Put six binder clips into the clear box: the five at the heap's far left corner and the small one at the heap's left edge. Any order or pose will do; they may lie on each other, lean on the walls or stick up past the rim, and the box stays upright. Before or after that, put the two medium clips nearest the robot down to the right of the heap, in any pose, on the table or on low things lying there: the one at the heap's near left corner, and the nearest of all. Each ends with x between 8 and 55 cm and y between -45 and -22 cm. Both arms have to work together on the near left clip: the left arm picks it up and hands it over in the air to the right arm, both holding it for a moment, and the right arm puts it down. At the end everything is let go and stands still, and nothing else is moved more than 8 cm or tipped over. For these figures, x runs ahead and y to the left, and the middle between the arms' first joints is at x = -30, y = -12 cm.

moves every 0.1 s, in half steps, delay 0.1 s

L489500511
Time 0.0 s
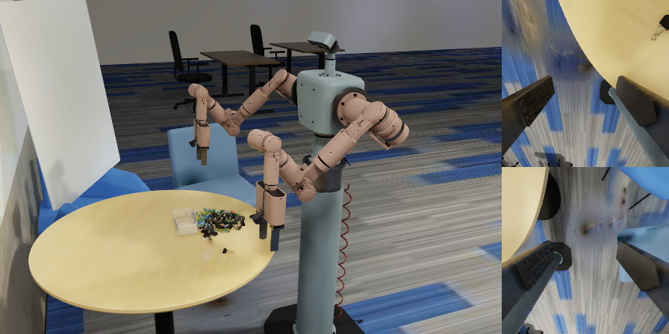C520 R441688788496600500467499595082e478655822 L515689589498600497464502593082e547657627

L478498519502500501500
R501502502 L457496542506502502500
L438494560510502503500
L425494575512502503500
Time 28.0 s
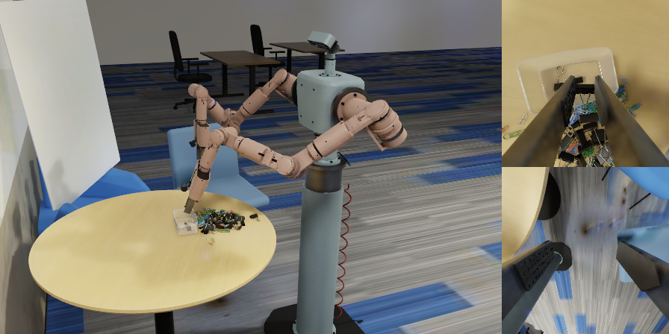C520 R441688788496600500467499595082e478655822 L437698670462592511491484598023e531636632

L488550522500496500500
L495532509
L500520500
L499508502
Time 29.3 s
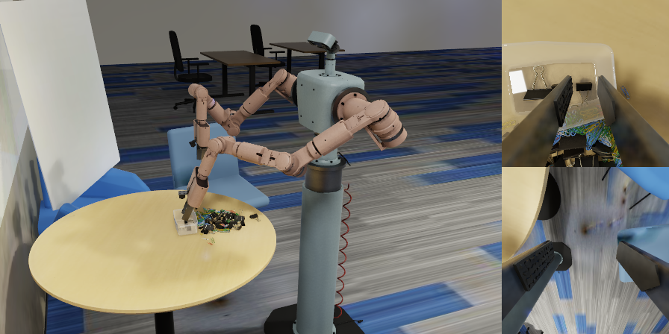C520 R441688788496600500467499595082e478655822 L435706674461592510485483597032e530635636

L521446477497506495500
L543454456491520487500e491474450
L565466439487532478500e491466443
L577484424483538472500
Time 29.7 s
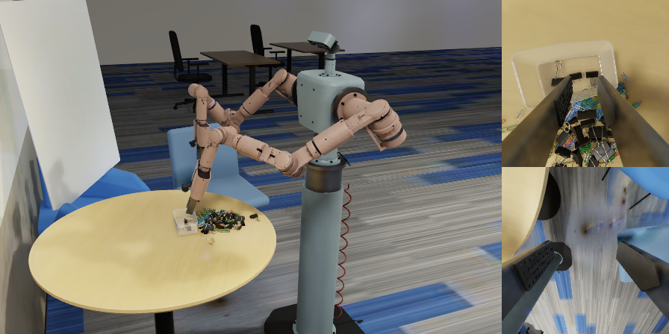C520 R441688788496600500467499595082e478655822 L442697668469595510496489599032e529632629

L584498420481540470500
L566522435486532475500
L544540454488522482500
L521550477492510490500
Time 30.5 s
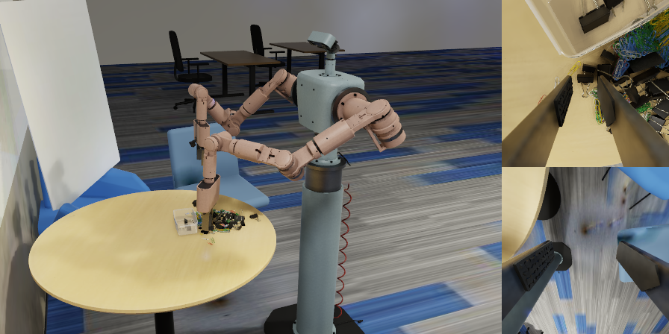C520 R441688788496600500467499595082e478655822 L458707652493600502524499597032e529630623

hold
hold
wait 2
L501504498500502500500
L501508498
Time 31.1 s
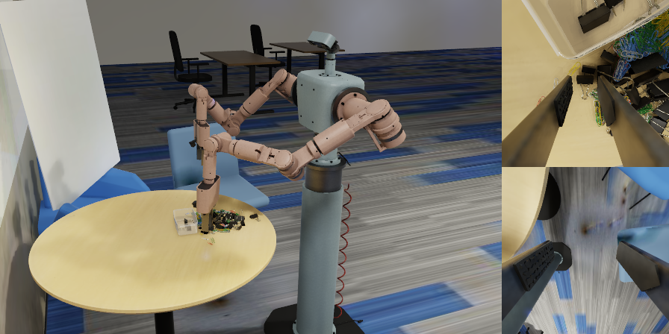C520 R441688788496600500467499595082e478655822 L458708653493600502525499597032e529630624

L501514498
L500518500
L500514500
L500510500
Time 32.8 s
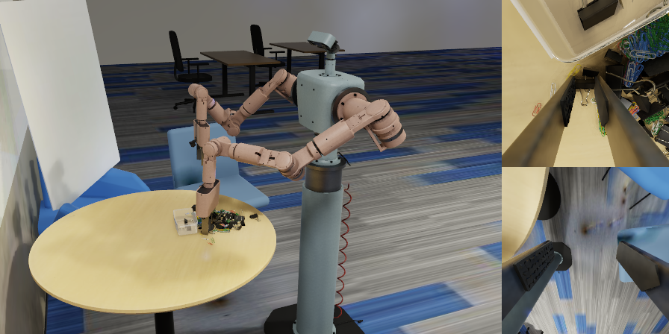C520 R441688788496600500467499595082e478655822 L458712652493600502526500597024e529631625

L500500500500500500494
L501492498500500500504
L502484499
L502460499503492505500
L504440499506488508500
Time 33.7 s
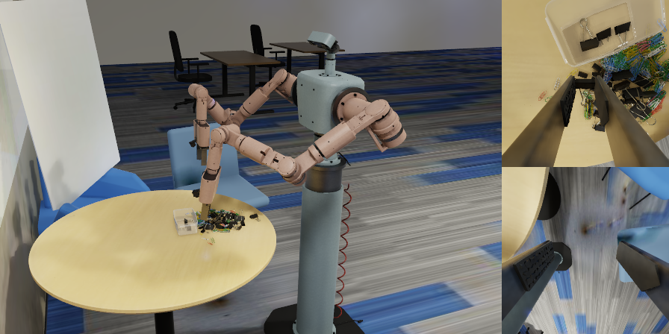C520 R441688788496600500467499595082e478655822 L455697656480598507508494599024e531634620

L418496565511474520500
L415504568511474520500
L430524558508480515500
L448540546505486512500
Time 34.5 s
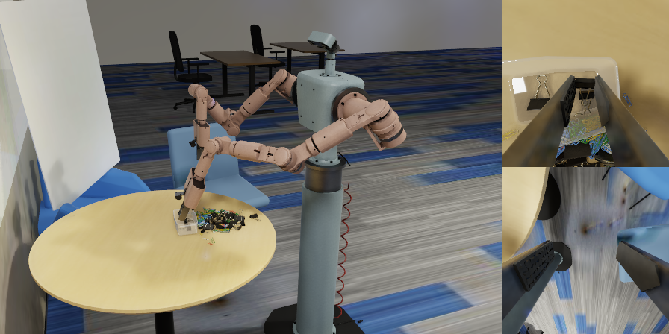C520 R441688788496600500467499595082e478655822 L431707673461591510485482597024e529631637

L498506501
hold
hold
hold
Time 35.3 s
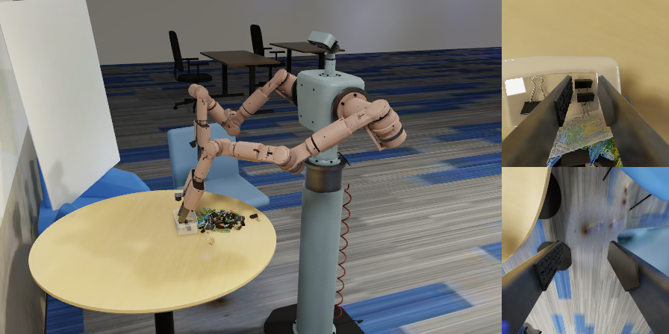C520 R442689786496600500464499593052e479655820 L431708674460591511485482597032e528630637

R556510410498456499500e500500477 L503490497
R568512390496446501500e498496468 L510468492498502499500
R569512384498440501500 L518448488497504497500
R573514379498440501500 L537448473493518494500
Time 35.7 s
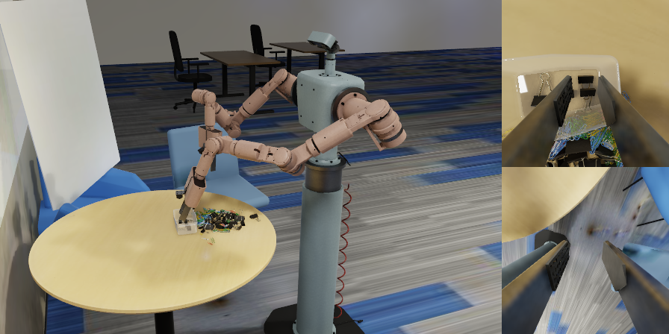C520 R455691767497600497435500576043e479656814 L433704672461592510486483598032e529631634

R575512378496440501500e501490438 L556454462491530489500
R575512379496442499500e498482439 L578476443484540481500
R572512381498440499500 L590492436481550478500
R573512379498440501500 L584506436483548479500e508508463
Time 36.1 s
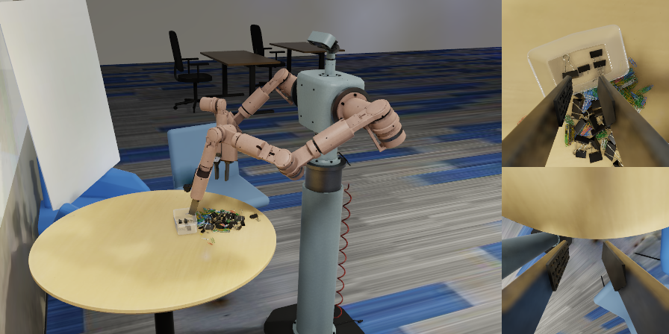C520 R470694741499600494408501540042e481654800 L446697664474596510512493599032e529629624

R575512378496442501500 L576514442483544479500e511514476
R577512378496442499500 L545530465489528487500
R577510378496442501500 L517544478494516492500
R575510378496442501500 L494546490497508497500
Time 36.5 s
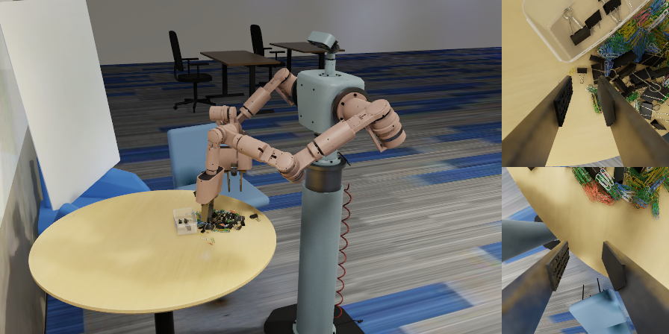C520 R486697716502600491400502496042e485651782 L458701654489599505539499592032e530630620

R575512379498442499500 L482540497
R566514396498450501500 L485526502
R557518412498460501500 L491514502e499502520
R539526442498476499500 L498506501e500504515
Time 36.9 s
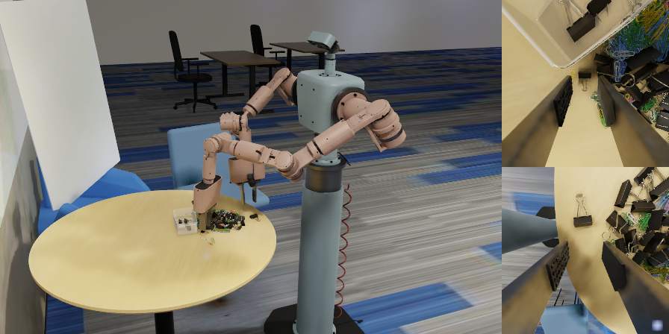C520 R500701693505599491410501457042e492645766 L456708654490599505541499591032e529630622

R521530468498488499500e509488484
R510524488e499492496
R501516498
R501508498
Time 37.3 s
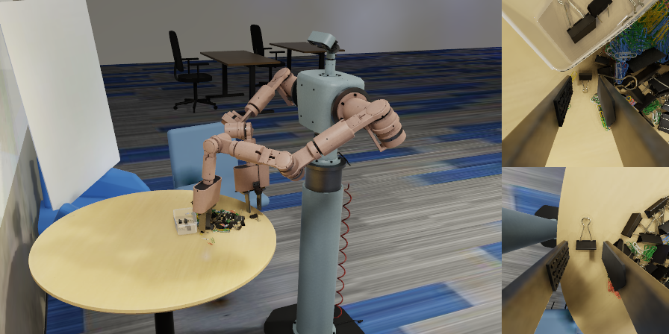C520 R504706686506599490414500449042e494643762 L456708654490599505541500591032e529631624

hold
hold
hold
R498506501 L501504498
R497512503502498501500 L499508496
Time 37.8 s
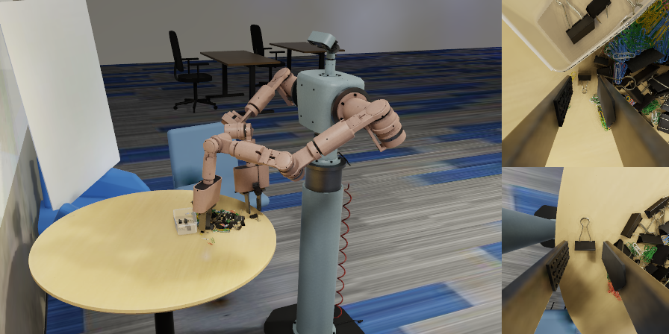C520 R504706686506599490414500449042e494643762 L456709654490599505541500591032e529631624

R496522505 L499516498
R499526504 L499520498499500498500
R499522504 L500516500
R499518502 L499510502
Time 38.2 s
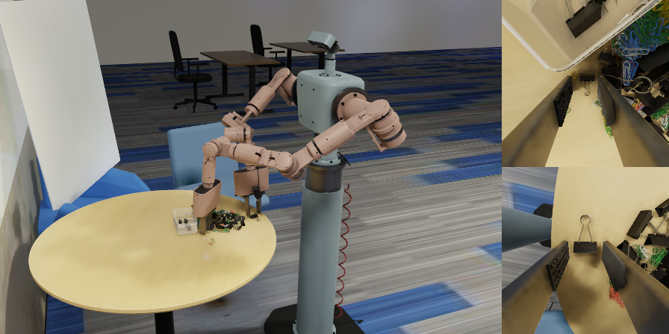C520 R504710687506599491415500448042e495644762 L456712653491600504541500591032e529631625

R500510500500498500481 L500506500500500500479
R502502501500498500481e493494502 L500502500500500500479
R502500501500500500493e493494502 L500502500500500500492
R498500499500500500493 L500500500500500500494
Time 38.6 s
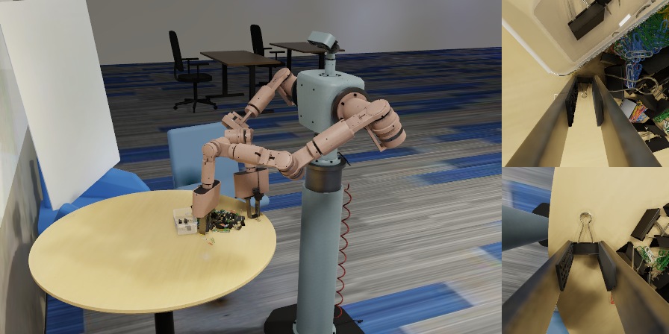C520 R504712687506599490415500447031e495644763 L456712653491599504541501591018e529631625

R498500499500500500493 L500500500500500500494
L500500500500500500494
L500500500500500500504
hold
R499494502 L502494501
R499488504 L504486499
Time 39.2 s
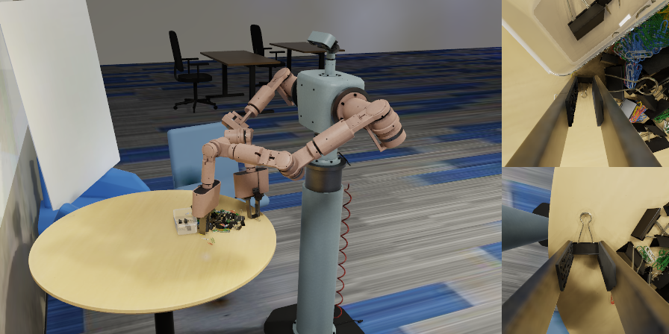C520 R504712687506599491415500447031e494644763 L456712653491599504541501591018e529631625

R486474515500502500490 L509466498503490503500
R473462524500504500490 L515452498505480505500
R453464543500508500504 L509442496506468508500
R438468558500512500500 L501438498509458511500
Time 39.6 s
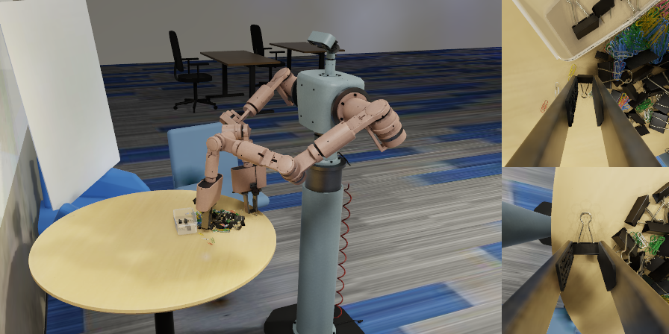C520 R500707691506599491414500449031e490643766 L458704654488599505530499595018e531633621

R427484571500512500490 L467452506509452513500
R422496574500512500490 L441470511511450511500
R418504579500512500504 L424490521511452511500
R420506580499512502500 L411500521509452513500
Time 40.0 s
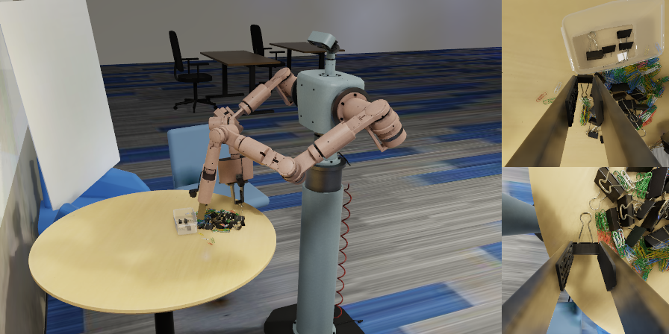C520 R485704705505599490410500456031e482644779 L450697655478597506493492599018e531634622

R423510576502512501490 L427518515508464508500
R428512573502512501490 L446532506505476505500
R446516554500510500504 L471540498503486503500e492482512
R463522537 L488544497e498494499
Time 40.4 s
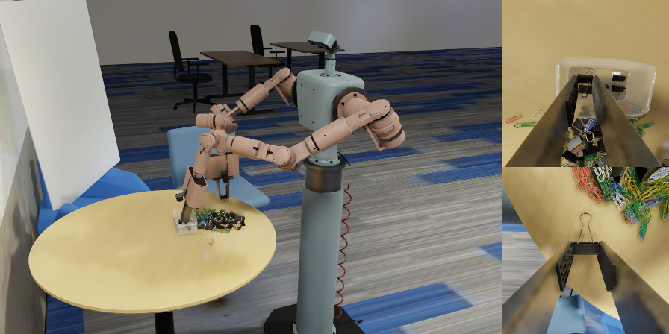C520 R470705720504599490407500464031e476645793 L436702657470595505469486594018e528628631

R482524520500504500490 L498530493
R496526507 L501516498
R502518501500500500504 L500508500
R500512500 L500502500
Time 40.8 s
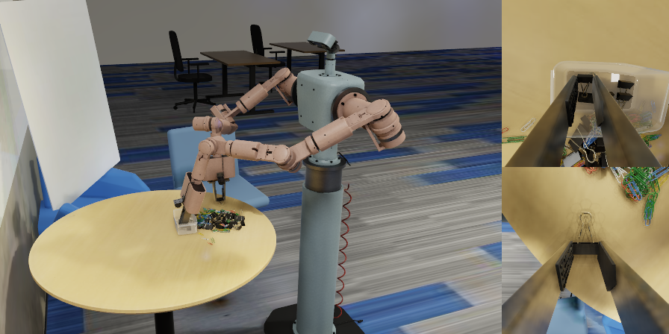C520 R467710723504599489406500466031e475646798 L435707656470595505468485593018e527627631

R500506500500500500490
hold
R500500500500500500504
hold
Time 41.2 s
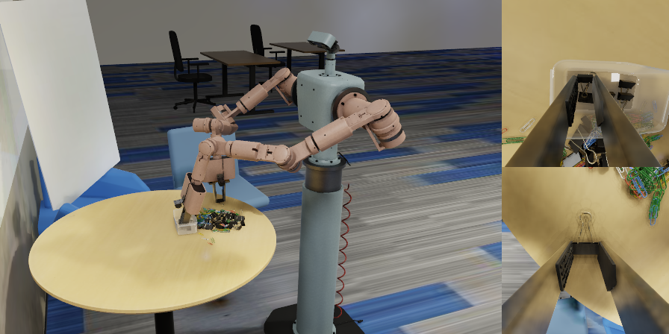C520 R467711723504599489406500466031e476647798 L435707656470595505468485593018e527627631

R500500500500500500514 L499500502500500500514
R500500500500500500511 L500500500500500500508
R500492500 L501490502
R498482499 L501482502
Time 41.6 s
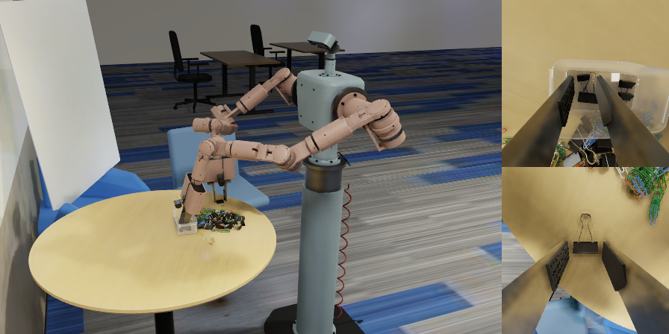C520 R467711723504599490406500466042e476647799 L435707656470595505468485593026e527627631

R488462499485498494500 L511460507498500499514
R480442499470498488500 L520442512498500499514
R458434503446500479500 L545446517497506495500
R443430505427498472500 L573458520497508489500
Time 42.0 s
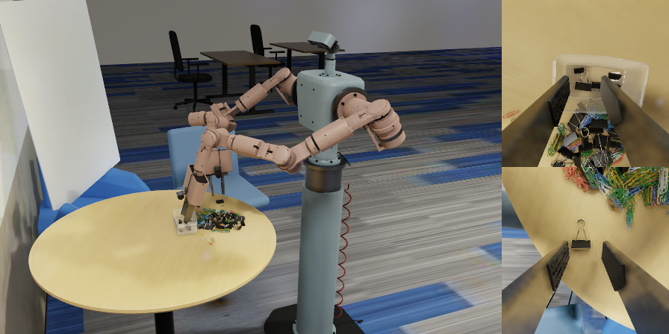C520 R464701722511596473407500463042e474647806 L439698658471596504469486594039e528628629

R436438514424500467500 L597482523497510487500
R439444512425502465500 L613502525496512484500
R456462509447504473500 L622520523495512482500
R472478505467502483500 L622524525497512482500
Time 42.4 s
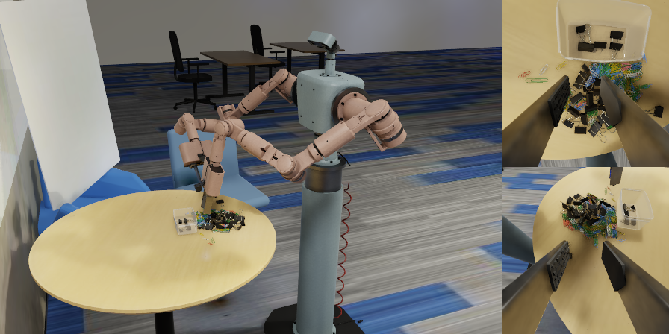C520 R452688724530564429408499460042e478653825 L460694663481598503474492596039e531635624

R491490502486500492500 L622526525497512482500
R496496501 L622528525495514482500
L604532522496512484500
L588534520497510487500e533554524
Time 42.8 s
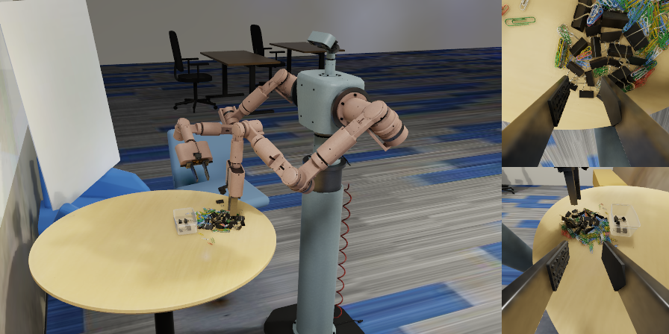C520 R449686724533554423408500461042e479654825 L485699668494600501482498598039e536645624

L557536512498506491500e531548523
L532538511
L513528504
L504518501
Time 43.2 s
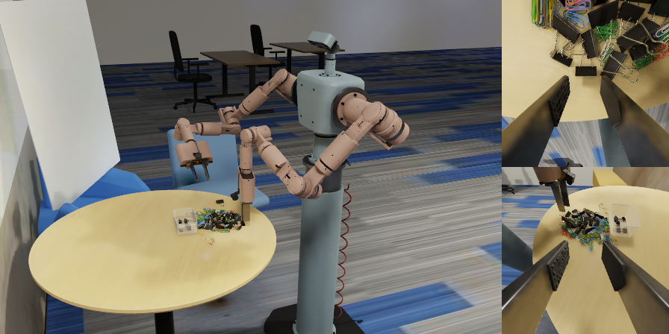C520 R449686724533554423408500461042e479654825 L496706671499600500486500599039e541653627

L500508500
hold
hold
hold
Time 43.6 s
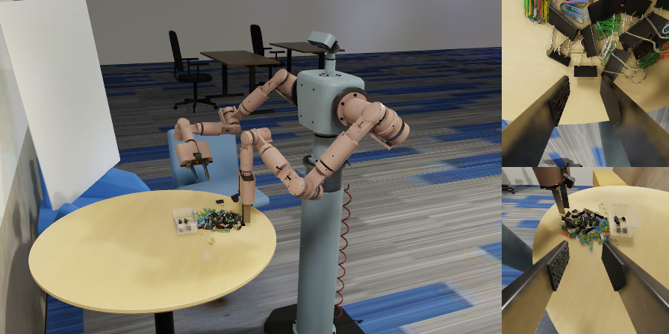C520 R449686724533554423408500461042e479654825 L496708671499600500486500599039e542654627

L500506500501500498500
L500510500
L501512498
L501516498
L501514498e509514511
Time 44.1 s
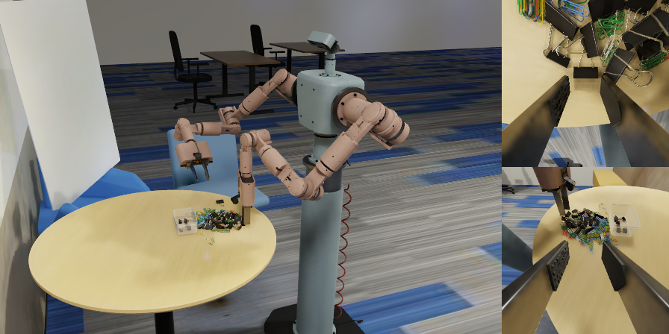C520 R449686724533554423408500461042e479654825 L496710671500600501486499599039e543655627

L500510500e510514515
L501506502500500500485
L502502501500500500485
L502500501500500500493
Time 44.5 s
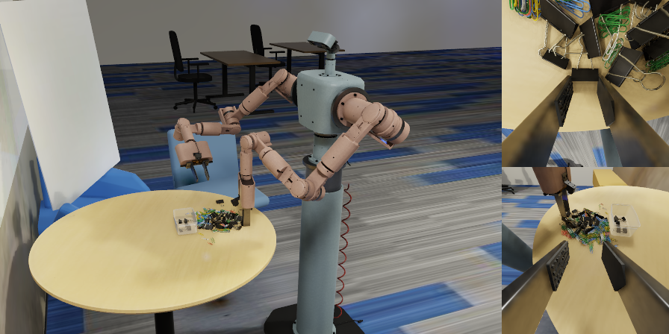C520 R449686724533554423408500461042e479654825 L496712671500600500487500599031e544657628

L500500500501500498494
L500500500501500498494
L500500500500500500504
hold
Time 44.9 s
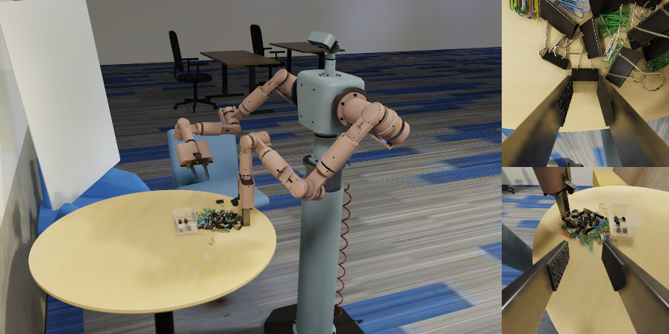C520 R449686724533554423408500461042e479654825 L496712670500600500487500599031e544657628

L500494500
L498486501500502500500
L488470513506516510500
L477456523509528519500
L456456538517544530500
L440460552523560537500
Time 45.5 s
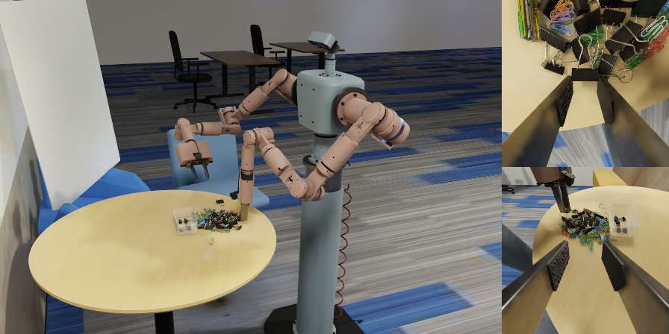C520 R449686724533554423408500461042e479654825 L492705674491599506503494600031e544656626

L430472559524564542500e523520471
L422482566525566544500e529526479
R504504495 L420490573528564543500
R505506491 L418492571526564542500
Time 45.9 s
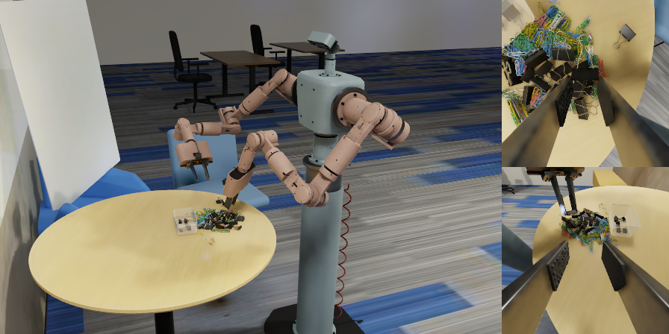C520 R449686724533554423408500461042e479655825 L476699689470589535556487582031e547658620

R509512484 L421494569525560538500
R511516476 L423492568523556535500e478480513
R513520475 L438492560518540526500e471476529
R513520475 L454492560515524512500
